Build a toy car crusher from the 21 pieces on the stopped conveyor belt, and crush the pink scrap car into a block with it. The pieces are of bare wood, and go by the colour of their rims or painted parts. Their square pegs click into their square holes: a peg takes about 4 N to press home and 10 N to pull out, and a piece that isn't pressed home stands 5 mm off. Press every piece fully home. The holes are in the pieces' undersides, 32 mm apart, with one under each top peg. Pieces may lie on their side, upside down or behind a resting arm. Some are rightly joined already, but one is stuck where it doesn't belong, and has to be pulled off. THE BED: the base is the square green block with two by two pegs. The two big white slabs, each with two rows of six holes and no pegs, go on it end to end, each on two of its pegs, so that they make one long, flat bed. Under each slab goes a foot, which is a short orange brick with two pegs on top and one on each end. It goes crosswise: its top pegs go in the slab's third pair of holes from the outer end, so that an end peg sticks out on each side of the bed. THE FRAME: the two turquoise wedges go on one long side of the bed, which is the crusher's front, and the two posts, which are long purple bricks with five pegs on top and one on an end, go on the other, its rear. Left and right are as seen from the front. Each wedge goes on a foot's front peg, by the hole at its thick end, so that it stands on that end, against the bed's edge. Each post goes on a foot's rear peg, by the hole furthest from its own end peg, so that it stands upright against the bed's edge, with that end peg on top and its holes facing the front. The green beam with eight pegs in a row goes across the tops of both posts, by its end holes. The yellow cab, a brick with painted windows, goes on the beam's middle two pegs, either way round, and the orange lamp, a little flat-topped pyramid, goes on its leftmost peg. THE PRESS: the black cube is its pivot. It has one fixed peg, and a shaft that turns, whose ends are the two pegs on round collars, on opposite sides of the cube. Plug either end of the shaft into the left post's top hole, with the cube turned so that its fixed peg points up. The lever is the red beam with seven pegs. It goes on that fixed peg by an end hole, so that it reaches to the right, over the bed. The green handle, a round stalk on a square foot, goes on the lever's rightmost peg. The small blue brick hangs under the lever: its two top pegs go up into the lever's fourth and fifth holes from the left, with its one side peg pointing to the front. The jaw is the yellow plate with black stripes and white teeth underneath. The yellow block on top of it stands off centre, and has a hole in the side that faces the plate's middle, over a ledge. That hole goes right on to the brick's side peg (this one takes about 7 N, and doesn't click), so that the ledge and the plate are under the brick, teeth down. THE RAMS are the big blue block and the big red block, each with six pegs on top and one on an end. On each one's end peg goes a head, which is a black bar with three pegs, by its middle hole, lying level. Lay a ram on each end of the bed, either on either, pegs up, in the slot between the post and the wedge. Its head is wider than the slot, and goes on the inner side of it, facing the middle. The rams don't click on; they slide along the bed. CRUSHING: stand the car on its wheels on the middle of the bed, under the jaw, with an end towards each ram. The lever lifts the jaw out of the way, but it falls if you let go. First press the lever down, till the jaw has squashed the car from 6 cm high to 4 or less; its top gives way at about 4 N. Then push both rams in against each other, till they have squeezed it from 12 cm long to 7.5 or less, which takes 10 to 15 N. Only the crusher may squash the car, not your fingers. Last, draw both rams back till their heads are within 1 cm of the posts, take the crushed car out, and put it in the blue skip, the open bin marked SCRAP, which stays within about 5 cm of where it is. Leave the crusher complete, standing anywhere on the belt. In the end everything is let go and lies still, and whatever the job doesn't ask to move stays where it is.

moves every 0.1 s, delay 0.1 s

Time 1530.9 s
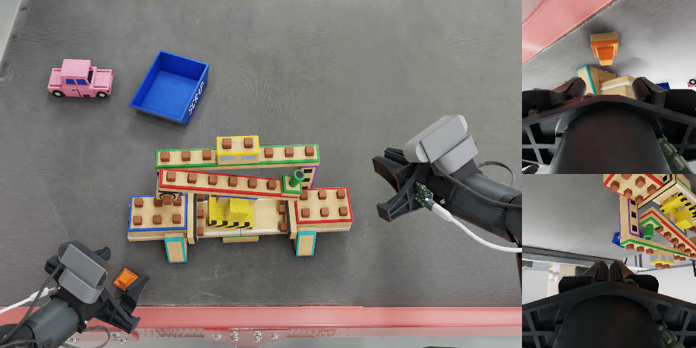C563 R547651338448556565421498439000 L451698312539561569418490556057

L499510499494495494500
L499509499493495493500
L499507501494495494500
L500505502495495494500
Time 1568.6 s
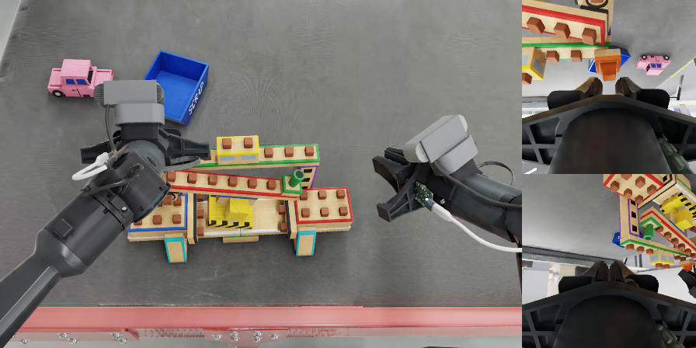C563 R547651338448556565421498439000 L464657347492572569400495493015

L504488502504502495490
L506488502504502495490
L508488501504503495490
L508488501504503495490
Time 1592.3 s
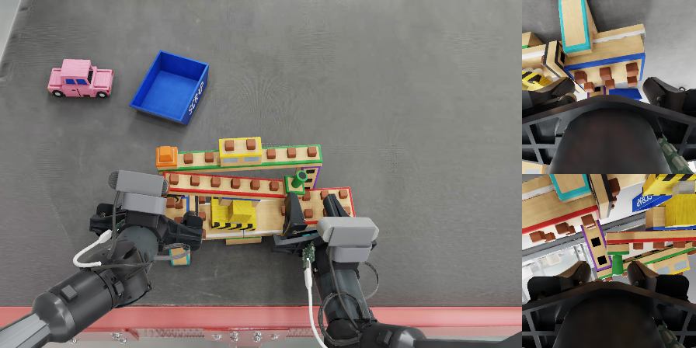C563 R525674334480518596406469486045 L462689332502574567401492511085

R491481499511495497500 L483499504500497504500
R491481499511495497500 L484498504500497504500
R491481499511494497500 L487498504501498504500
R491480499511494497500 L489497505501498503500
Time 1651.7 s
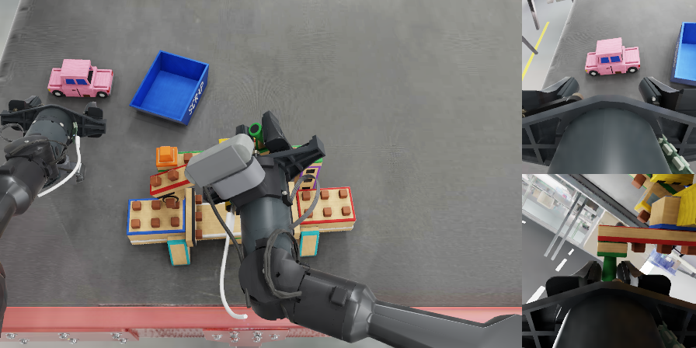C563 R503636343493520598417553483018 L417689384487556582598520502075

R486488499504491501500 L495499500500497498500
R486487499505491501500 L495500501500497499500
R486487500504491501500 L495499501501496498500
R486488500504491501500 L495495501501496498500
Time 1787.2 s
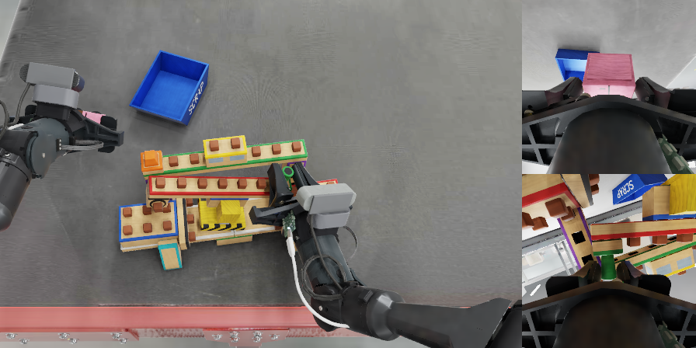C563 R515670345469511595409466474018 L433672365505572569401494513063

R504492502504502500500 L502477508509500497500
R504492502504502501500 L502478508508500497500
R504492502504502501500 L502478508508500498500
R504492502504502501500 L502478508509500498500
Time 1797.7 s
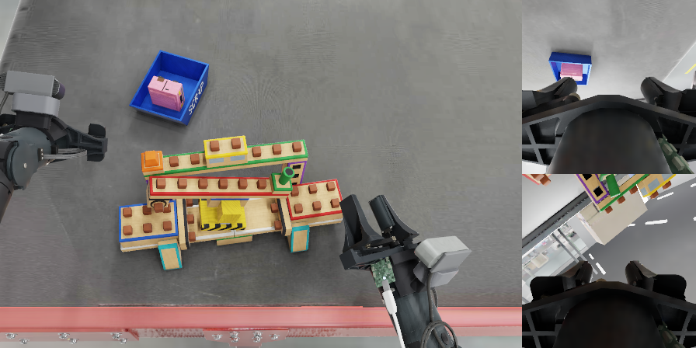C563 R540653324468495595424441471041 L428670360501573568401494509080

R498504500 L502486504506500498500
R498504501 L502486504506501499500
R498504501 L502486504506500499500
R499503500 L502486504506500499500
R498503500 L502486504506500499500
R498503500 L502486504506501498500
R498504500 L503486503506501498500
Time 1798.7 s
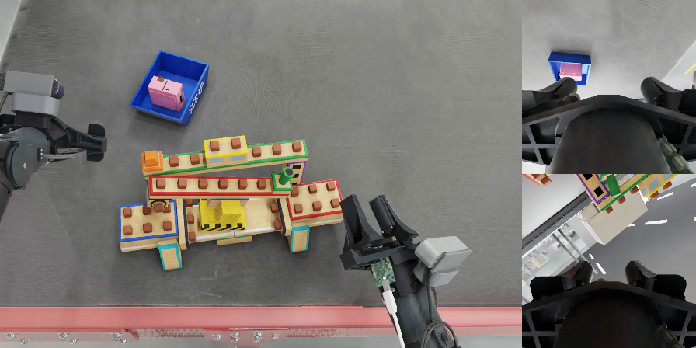C563 R540653324468495595424441471041 L427670360501573568401494508080

done
